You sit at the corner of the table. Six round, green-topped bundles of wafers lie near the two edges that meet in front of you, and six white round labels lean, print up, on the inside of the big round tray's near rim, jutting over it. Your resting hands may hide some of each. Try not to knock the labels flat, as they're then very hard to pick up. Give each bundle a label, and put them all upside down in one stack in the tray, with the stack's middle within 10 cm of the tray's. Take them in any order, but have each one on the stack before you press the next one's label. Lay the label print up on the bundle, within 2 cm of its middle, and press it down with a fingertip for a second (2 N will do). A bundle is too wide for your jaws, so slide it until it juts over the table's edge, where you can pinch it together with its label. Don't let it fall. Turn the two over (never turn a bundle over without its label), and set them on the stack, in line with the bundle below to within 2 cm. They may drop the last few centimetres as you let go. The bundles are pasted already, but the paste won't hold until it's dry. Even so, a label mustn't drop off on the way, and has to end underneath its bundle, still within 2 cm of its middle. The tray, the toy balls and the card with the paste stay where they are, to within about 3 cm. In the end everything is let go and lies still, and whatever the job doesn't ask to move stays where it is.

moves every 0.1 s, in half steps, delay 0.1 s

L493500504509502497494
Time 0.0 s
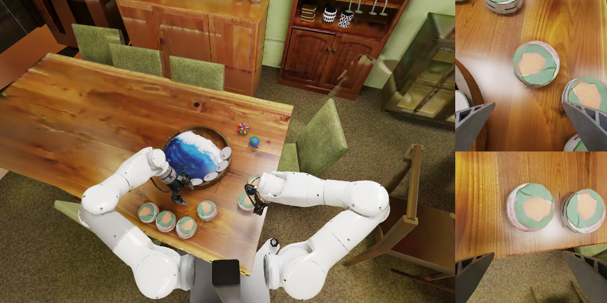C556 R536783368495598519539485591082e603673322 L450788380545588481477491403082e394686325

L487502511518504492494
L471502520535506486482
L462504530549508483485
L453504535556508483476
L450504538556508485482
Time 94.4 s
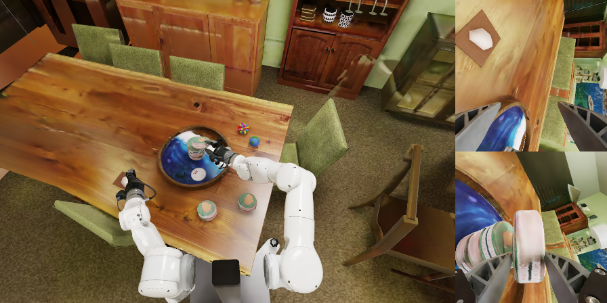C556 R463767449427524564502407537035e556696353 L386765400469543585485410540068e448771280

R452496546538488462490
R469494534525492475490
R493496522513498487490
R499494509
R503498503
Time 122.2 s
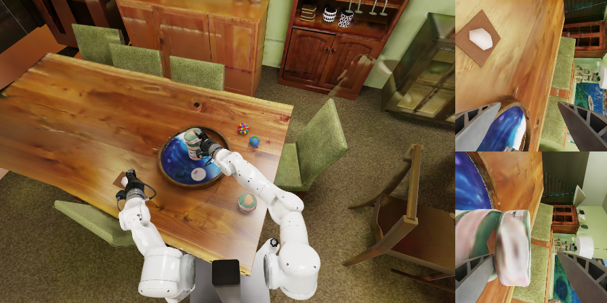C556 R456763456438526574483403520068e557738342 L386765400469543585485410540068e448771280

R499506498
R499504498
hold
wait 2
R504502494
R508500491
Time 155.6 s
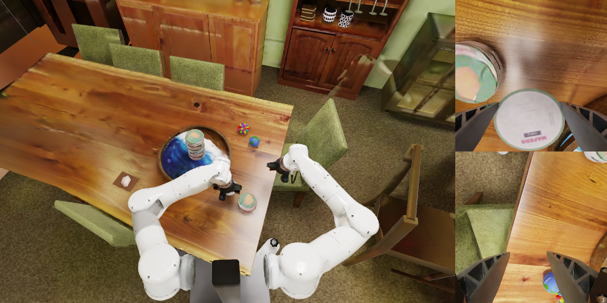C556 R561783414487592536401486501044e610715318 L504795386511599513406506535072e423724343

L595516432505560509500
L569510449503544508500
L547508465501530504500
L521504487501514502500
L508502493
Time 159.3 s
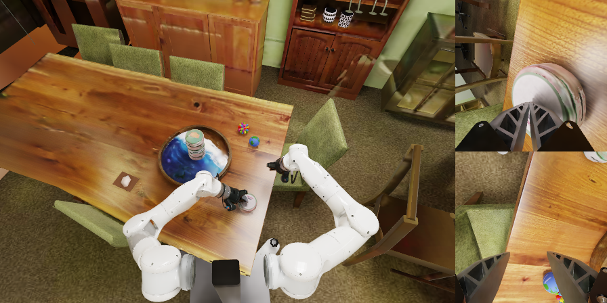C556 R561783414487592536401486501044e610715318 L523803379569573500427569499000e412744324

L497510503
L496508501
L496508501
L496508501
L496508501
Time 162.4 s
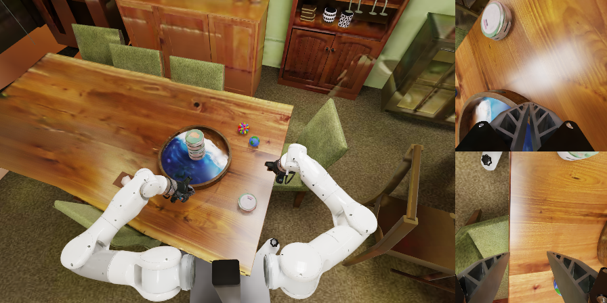C556 R555785409486595529409475535044e608716321 L450780383549584523440552439000e380710294

R424524446472570522500 L362460511498472507500
R406528435469568521500 L362460511500474506500
R400530431469568519500 L363460513502474506500
R387534424469562515500 L360464512503474508500
R385536423468556513500 L362466511503474508500e508432474
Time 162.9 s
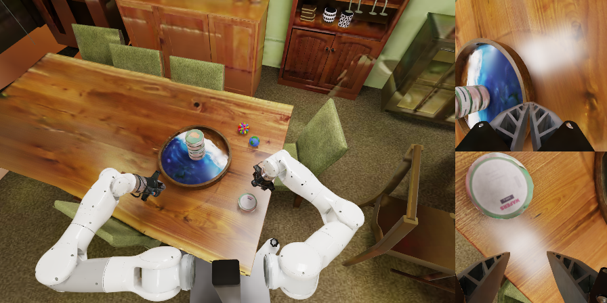C556 R532793393483598513456480588044e600722327 L415770386538586534454549426000e378693282

R385534423470544510500 L367472514508474510500e511434477
R393534427472538505500e451516536 L371472519511476515500
R418526446478526503500e462504530 L404488510508482512500
R450518466485514501500 L435494507507486508500
R479508488494508500500 L470498504504492505500
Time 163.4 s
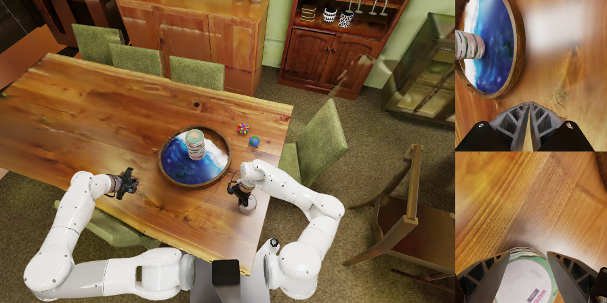C556 R509800378479598498486499599044e590728334 L388766389523586546464551422000e380682278

R492502494 L488498502
hold
hold
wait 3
R497510499
R497520499
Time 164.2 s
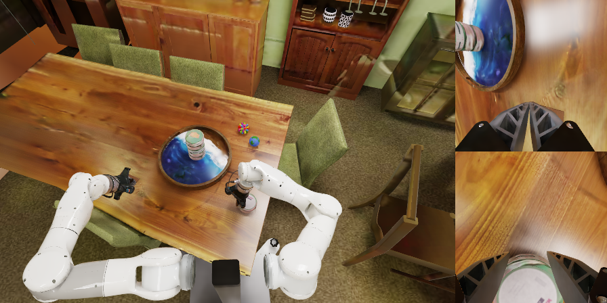C556 R507800377479598497487500599044e589729335 L387765389522586546464551422000e380681277

R502534499
R504542501
R511534501
R518522502
R532508506
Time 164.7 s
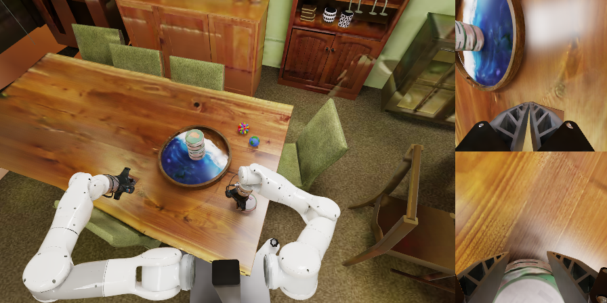C556 R509808377479598497487500599044e589731333 L387765389522586546464551422000e380681277

R541500507
R548496509
R556496508
R560494509
R560496509
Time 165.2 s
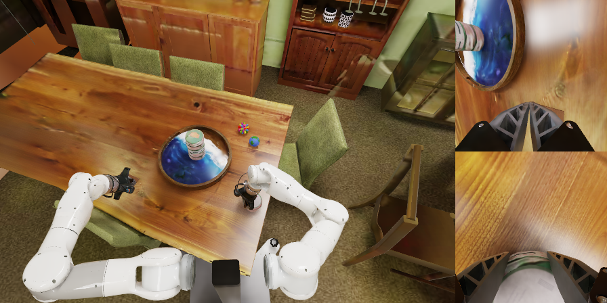C556 R521808379479598497487500599044e595729329 L387765389522586546464551422000e380681277

R558494508
R560496507
R553496507
R545498508
R532500506
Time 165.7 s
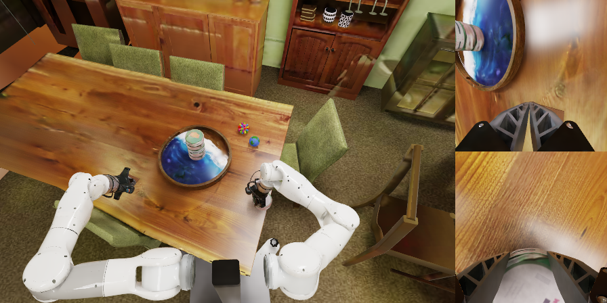C556 R533806380478598497486500599044e601727324 L387765389522586547464551422000e380681277

R522500503
R511498501
R504498501
R494486500
R489474498
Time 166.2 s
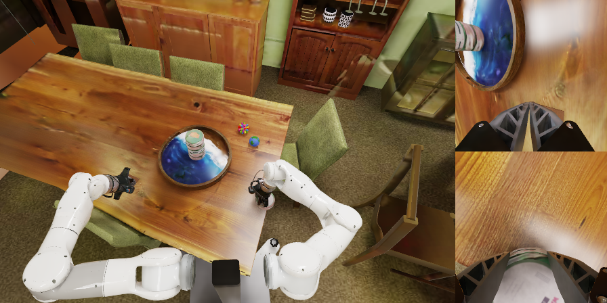C556 R535805380479598497488501599044e603725323 L387765389522586547464551422000e380681277

R487470500
R492472503e503480508
R501482502506506511500e523484480
R513494500509514520500
R531498492512528536509
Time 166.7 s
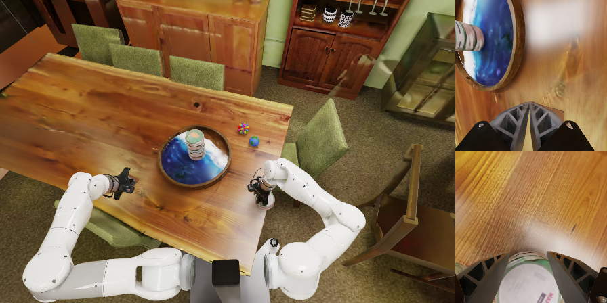C556 R534801380471596501493497600044e607721317 L387765389522586547464551422000e380681277

R538492489515540550509
R562494483508548554511
R567494479503550558507
R572500482492552556509
R572506482481552555506
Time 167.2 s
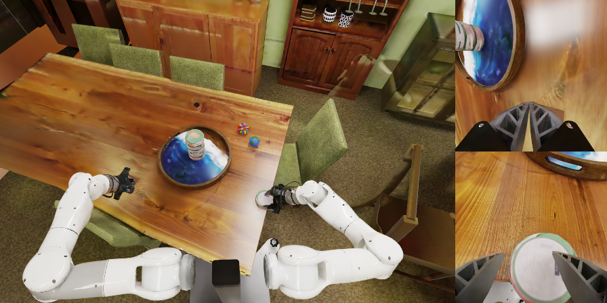C556 R546798377433569527537500593060e620713292 L387765389522586547464551422000e380681277

R566510484473548556506
R562516483466546554500
R551516487461542553500
R542520488457538555500
R535522492454532556500
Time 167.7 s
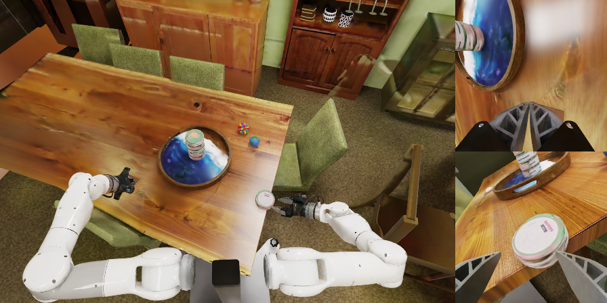C556 R559799373417539541556553563066e619714288 L387765389522586547464551422000e380681277

R530524494452530557500
R522524501452526557500
R515530501450522557500e466588505
R508530506451518555500e458590508
R506526511452516552500
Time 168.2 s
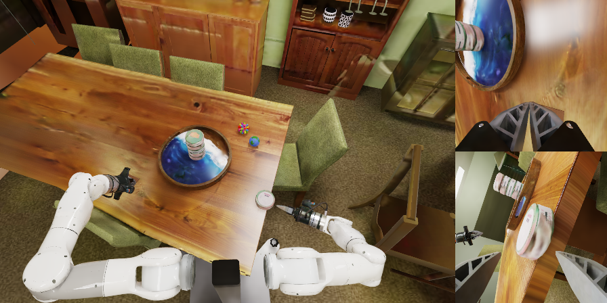C556 R562806372413513547523596517066e613732291 L387765389522586547464551422000e380681277

R504520511466510537500
R505514509479506524500
R506506504489504512500
R503504501
hold
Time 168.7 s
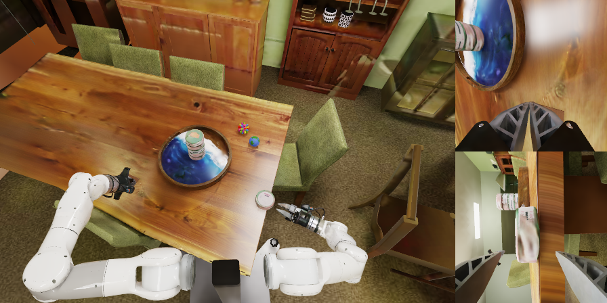C556 R562809373413504550503600498066e606743294 L387765389522586547464551422000e380681277

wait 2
R494500506
R486500509
R472496516502498499496
R463496521
R463494523503500501489
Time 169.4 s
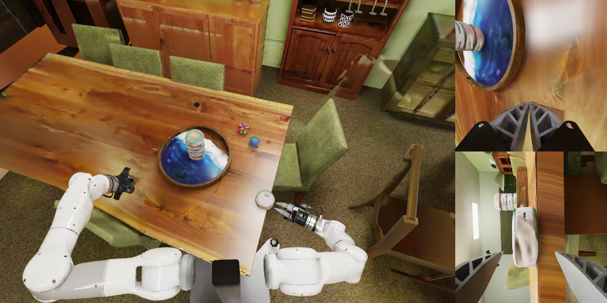C556 R557809376413505550504600498063e606743294 L387765389522586547464551422000e380681277

R469494519501500502491
R479496513500500500491
R486496509500500500494
R493496504503500501460
R499498503502500499460
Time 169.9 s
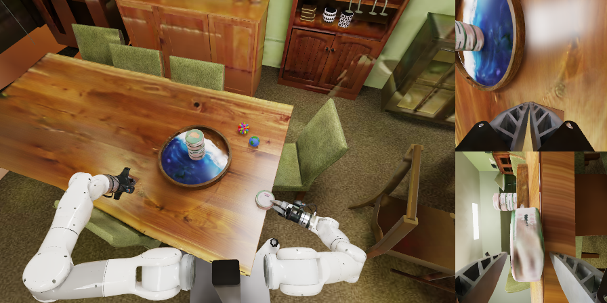C556 R553809379413504550503600498036e606743294 L387765389522586547464551422000e380681277

R501498502500500500464
R501500502500500500466
R501500502500500500466
R501500502500500500466
R501492502
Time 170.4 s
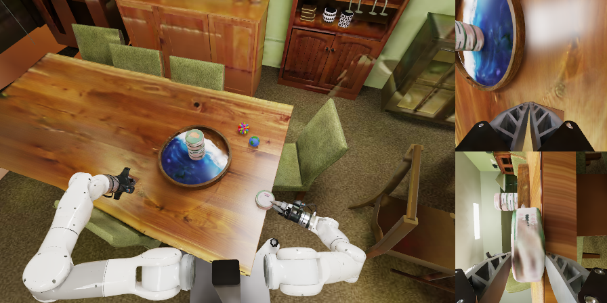C556 R553809379413504550503600498034e606743294 L387765389522586547464551422000e380681277

R500484500
R490460508509500495490
R480442515516500490490
R457420534535500480490
R435412545550498468490e526462476
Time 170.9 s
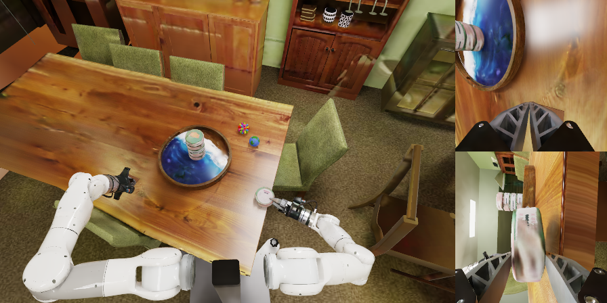C556 R550800383415508551516598510034e611737292 L387765389522586547464551422000e380681277

R416400556559496461490e518470485
R411400562564496457490
R406398564564494457490
R404402566563494455490
R405404568565492455490
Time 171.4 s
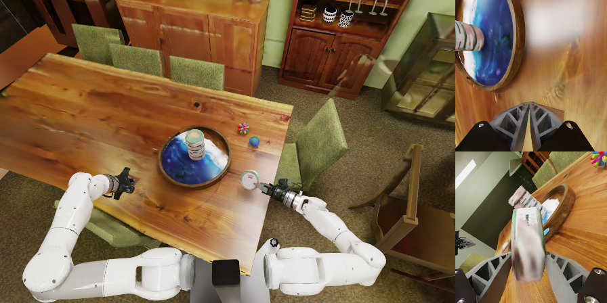C556 R529779400418515555551564558034e613732293 L387765389522586547464551422000e380681277

R402410567563490455490
R401418568562490453490
R401422570564490451490
R401428570564488451490
R401436570561486450490
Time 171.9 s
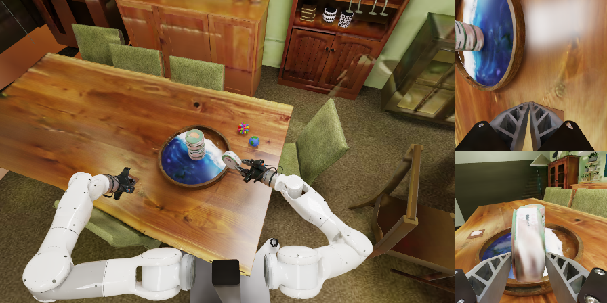C556 R504761418421521558559495581034e605735308 L387765389522586547464551422000e380681277

R404448571558486448490
R406452572560486448490e434500590
R408462572560484448490e427490588
R408470570557484449490
R409478573556484447490
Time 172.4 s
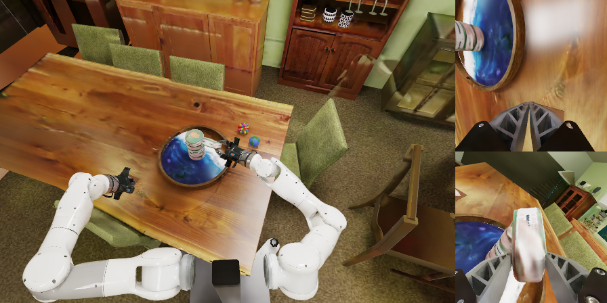C556 R480751437425526561528429565034e588734330 L387765389522586547464551422000e380681277

R407484574557482445490
R415494571553482446490
R420500570550484449490
R443502555538490462490e416486533
R462500538525492475490e436502516
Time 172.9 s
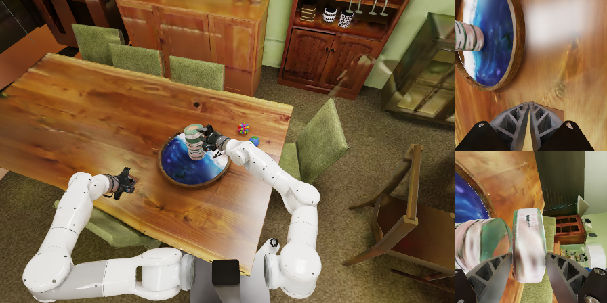C556 R458749453429531563481405525034e568725346 L387765389522586547464551422000e380681277

R488502521509498490490
R499498509
R501496502
hold
R498496501
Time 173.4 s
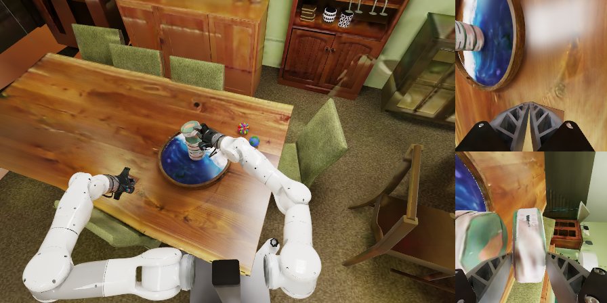C556 R456749456429531563477405521034e562726348 L387765389522586547464551422000e380681277

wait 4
R502502499
R502508499
R504516501
R506522500e493524492
R507522502e493524492
R503518501
R501510502500500500535
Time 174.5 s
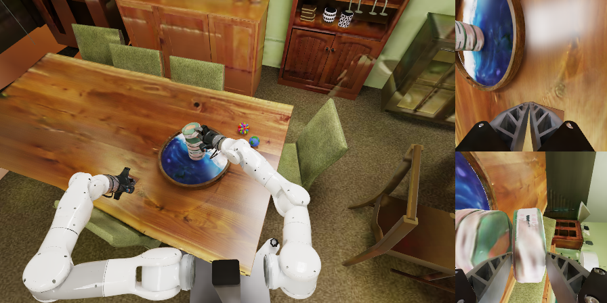C556 R457753456429531563477405521034e561729347 L387765389522586547464551422000e380681277

R500508500500500500535
R499506498500500500529
R499506498500500500509
R499506498
R499504498
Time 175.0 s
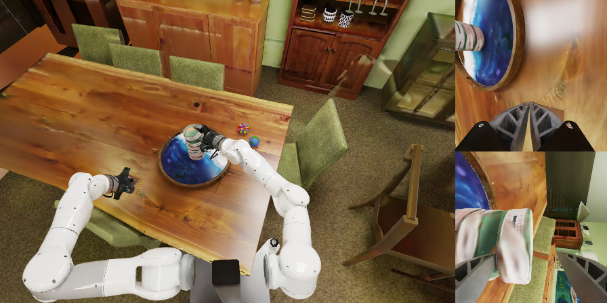C556 R457754456429531564477405521068e561729346 L387765389522586547464551422000e380681277

R499504498
R500504500
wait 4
R505500496
R510500492
R518500485
